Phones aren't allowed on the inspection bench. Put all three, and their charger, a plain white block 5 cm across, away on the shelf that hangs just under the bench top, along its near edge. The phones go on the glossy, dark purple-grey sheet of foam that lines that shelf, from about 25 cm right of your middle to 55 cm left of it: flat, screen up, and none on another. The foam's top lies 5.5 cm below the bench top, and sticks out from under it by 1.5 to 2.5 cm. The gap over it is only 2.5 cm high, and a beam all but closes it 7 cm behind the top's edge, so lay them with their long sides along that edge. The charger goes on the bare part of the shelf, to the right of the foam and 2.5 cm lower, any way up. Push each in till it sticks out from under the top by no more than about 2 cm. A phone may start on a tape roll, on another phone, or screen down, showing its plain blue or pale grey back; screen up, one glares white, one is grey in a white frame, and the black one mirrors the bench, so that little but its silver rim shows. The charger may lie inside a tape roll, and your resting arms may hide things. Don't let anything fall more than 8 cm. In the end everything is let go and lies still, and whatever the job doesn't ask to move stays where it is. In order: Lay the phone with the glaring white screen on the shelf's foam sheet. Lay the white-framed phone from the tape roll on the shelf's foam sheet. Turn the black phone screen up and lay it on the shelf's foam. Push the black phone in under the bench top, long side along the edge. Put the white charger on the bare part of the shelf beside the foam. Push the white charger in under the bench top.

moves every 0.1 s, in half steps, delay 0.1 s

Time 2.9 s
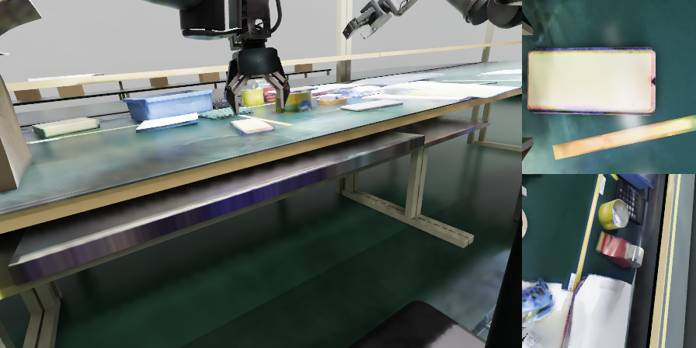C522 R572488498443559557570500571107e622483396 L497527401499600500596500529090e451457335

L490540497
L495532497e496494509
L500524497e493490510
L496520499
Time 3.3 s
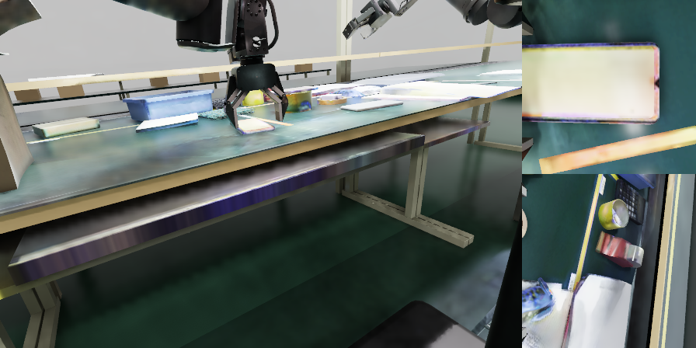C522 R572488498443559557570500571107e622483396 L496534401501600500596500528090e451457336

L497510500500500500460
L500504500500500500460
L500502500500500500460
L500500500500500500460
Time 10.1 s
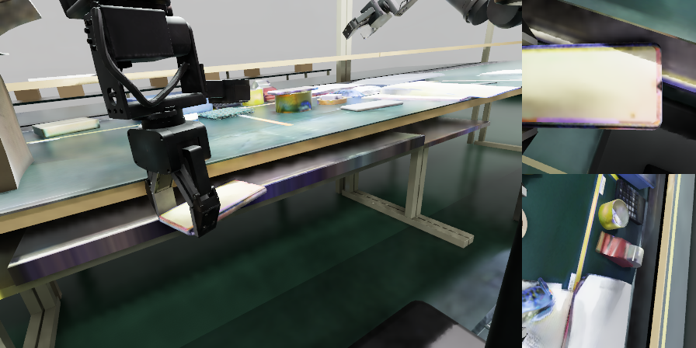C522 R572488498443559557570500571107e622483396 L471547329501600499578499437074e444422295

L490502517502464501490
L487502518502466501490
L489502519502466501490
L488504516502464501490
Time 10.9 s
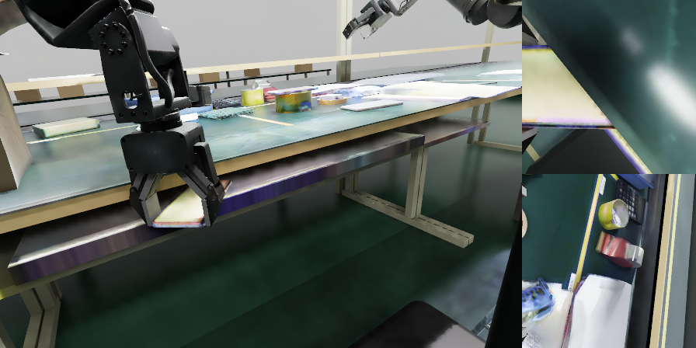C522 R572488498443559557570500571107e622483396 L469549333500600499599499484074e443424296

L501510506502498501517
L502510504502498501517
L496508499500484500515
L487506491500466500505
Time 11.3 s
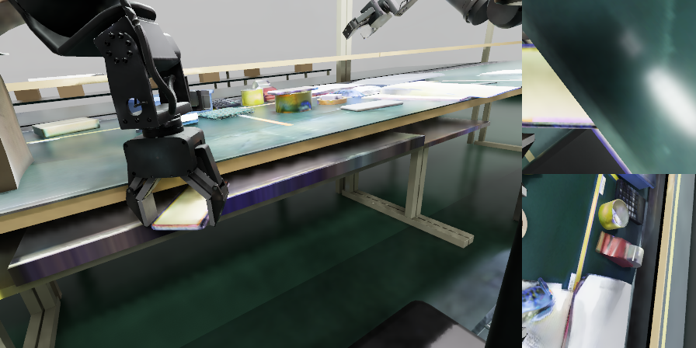C522 R572488498443559557570500571107e622483396 L469550334501600500599499490089e443424296

L477504481499460502500
L472502470499462502500
L463502469499462502500
L455502467499460502500
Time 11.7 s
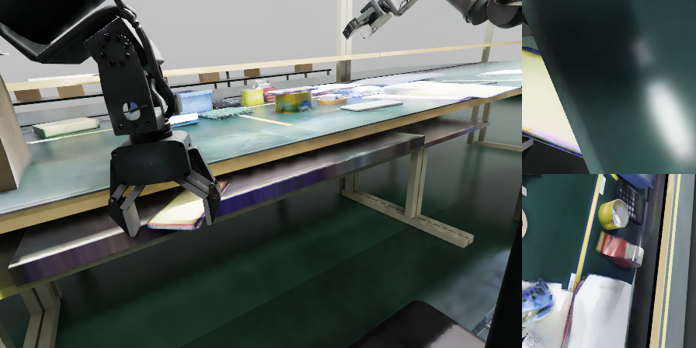C522 R572488498443559557570500571107e622483396 L466551330501600501599499515090e443422295

L450502477499460502500
L450500481499460502500
L449500493499470502500
L452500502500480503500
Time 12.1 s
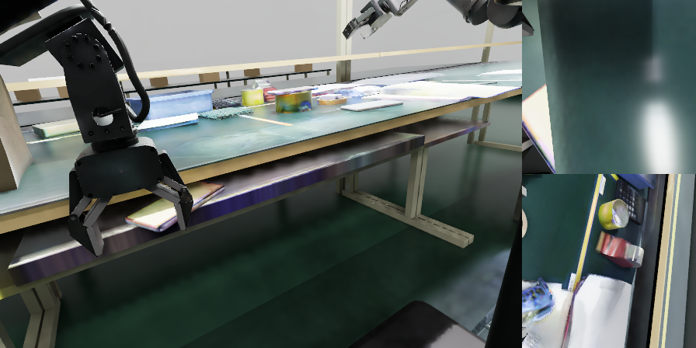C522 R572488498443559557570500571107e622483396 L458551326501600500591499542090e444418293

L461500509500488503500
L466498513500494503500
L471498516
L477498515
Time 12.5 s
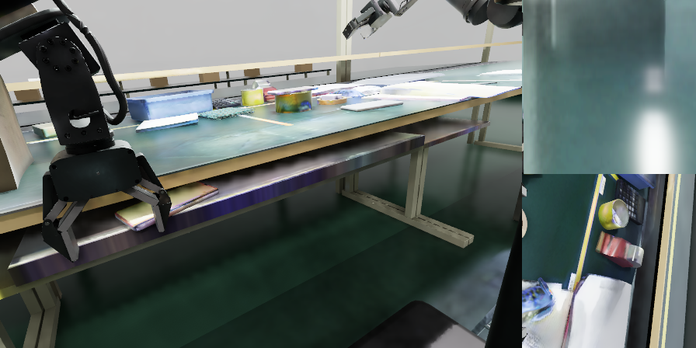C522 R572488498443559557570500571107e622483396 L451551325501600498587500549090e444418293

L481500516
L482500514
L482498514
L482498514
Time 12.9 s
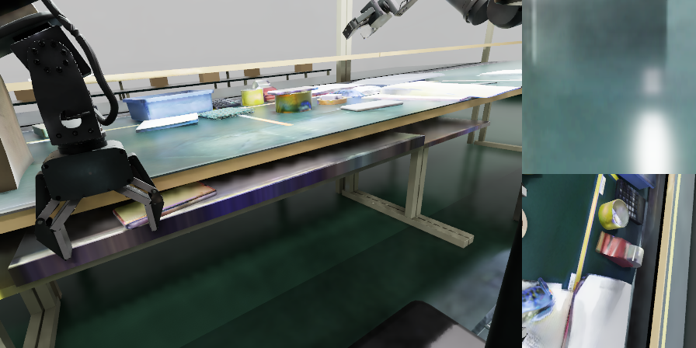C522 R572488498443559557570500571107e622483396 L448551327500600498587500549090e444418294

L484500516
L489500512
L492498511
L493498510
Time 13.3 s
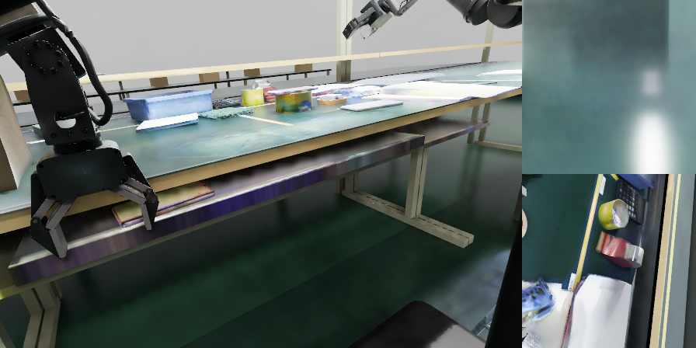C522 R572488498443559557570500571107e622483396 L447551327500600498587500549090e443419294

L494498508
L494498508
L494498508
L495498506
L499500504
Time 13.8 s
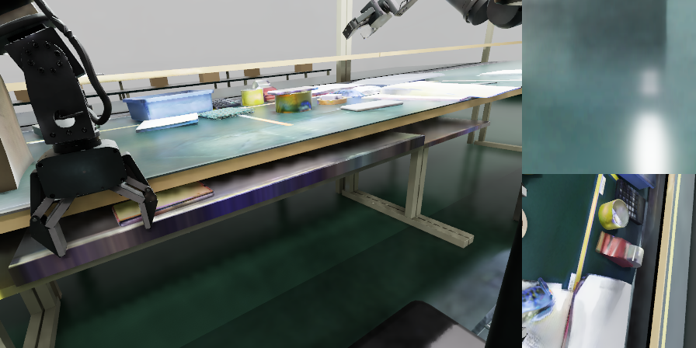C522 R572488498443559557570500571107e622483396 L446551328500600499587500549090e443419294

hold
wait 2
Re528492505
Re557484514
R509500501e569478517
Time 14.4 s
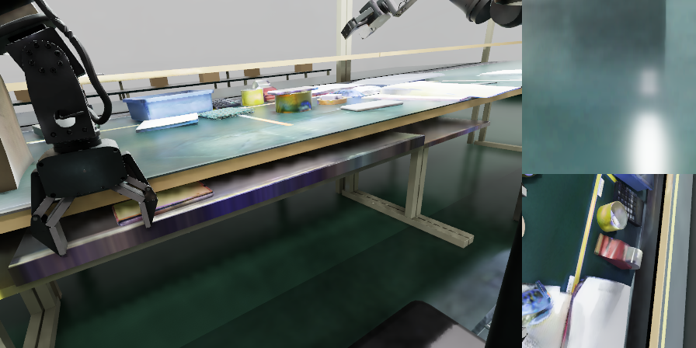C522 R571488498442559556570501571107e627482398 L446551329500600499587500549090e443419294

R507502500e569472517
R513502502e575466519
R520502507502504494500e581460521
R521502508502504494500e583454525
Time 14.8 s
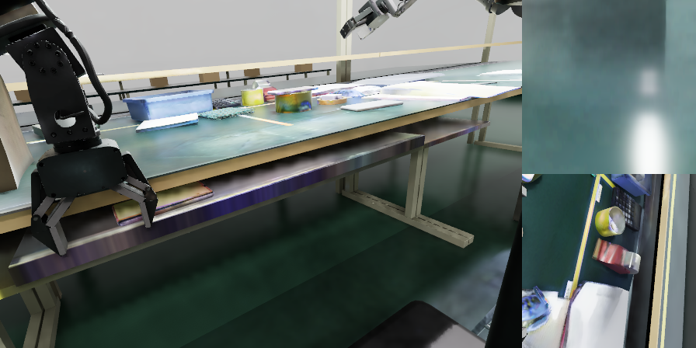C522 R570488497440558555569502572107e637478400 L446551329500600499587500549090e443419294

R518500506502504494500e585446526
R509498501e595434532
R506498502e606420537
R509500501e605412539
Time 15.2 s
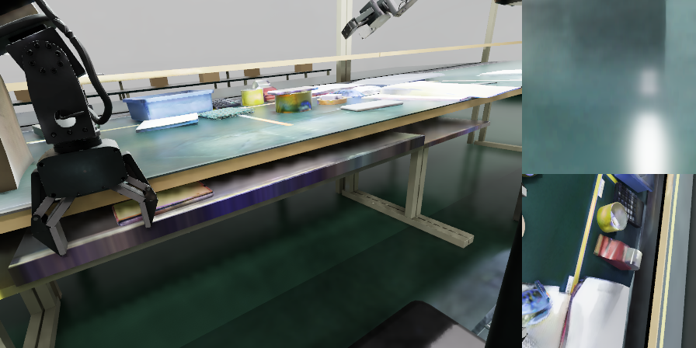C522 R571488498442558557569500572107e644473402 L446551329500600499587500549090e443419294

R507502497e592412536
R502502497e582412537
hold
R506500499497504500500
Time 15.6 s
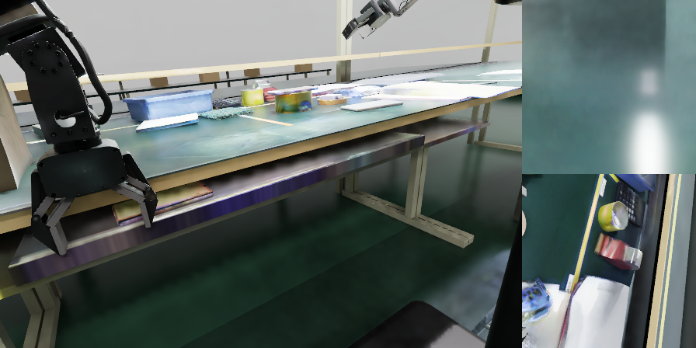C522 R572488498442559557569499572107e654465406 L446551329500600499587500549090e443419294

Re548444522
Re544448521
R504504501
hold
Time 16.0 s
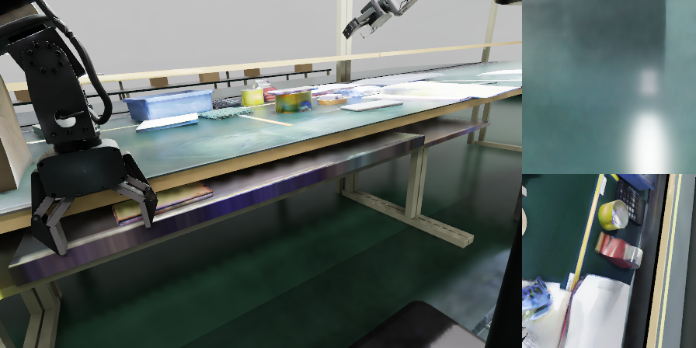C522 R572489498443559557569498572107e659460408 L446551329500600499587500549090e443419294

hold
hold
hold
hold
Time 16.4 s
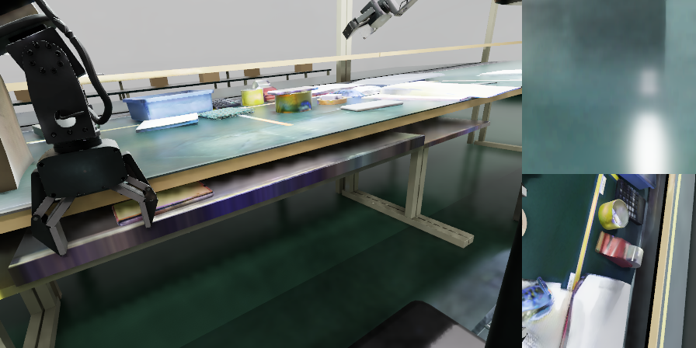C522 R572488499443559557570499571107e660459408 L446551329500600499587500549090e443419294

hold
hold
hold
hold
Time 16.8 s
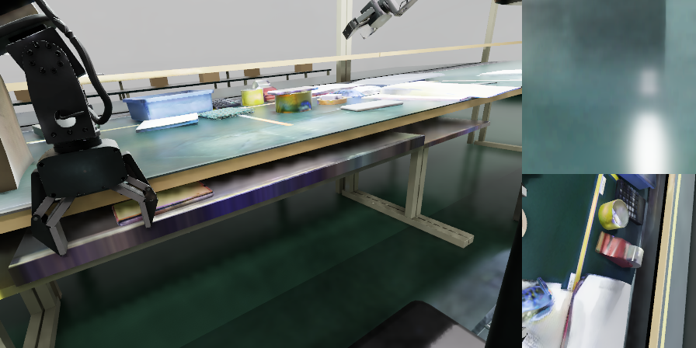C522 R572488498443559557570499571107e661458409 L446551329500600499587500549090e444418294

R485510490497488490476 L508480481
R472520480495478479476 L518460464
R471516482496476478482 L517442466
R472512485498478482495 L510432483
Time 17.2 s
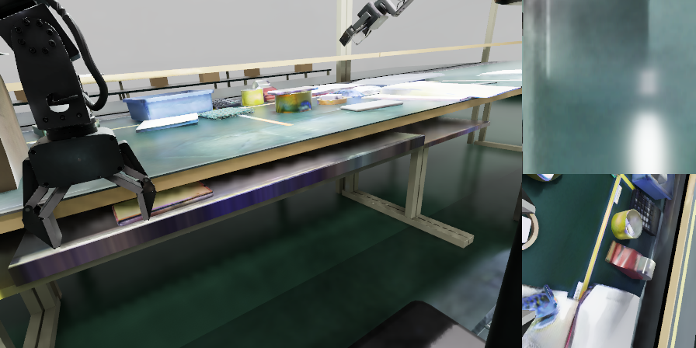C522 R569492496443566550563495578085e661455414 L448546326500600500587500549090e445413292

R477512488499480484500 L500434497
R478514486497480483500 L497432500
R478514486497480483500 L500428500
R477510488499482484500 L500432500
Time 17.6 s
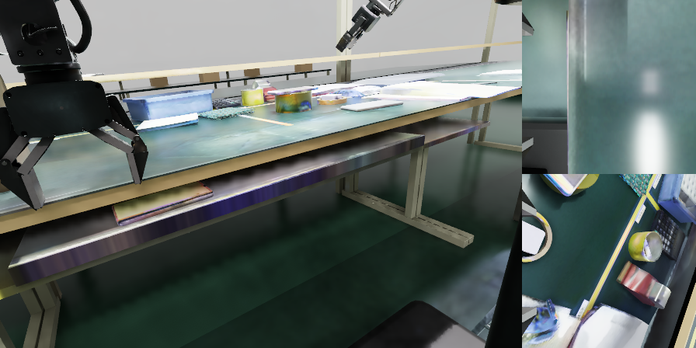C522 R564495492445574540549490586082e658450423 L449532324500600499587500549090e447401288

R473514486497478480500 L499462502
R467516481496472478500 L500488500
R464516482497472476500
R462516480497472476500
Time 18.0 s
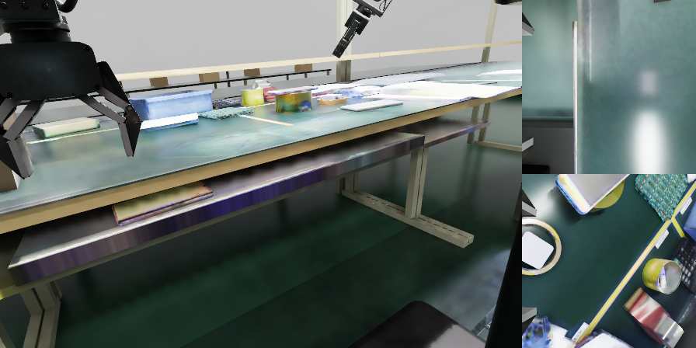C522 R559500488452583528532487594082e653447432 L449525325500600500587500549090e450395286

R459516478497470476500
R461518479497470476500
R461518479497472476500
R464518479496472475500
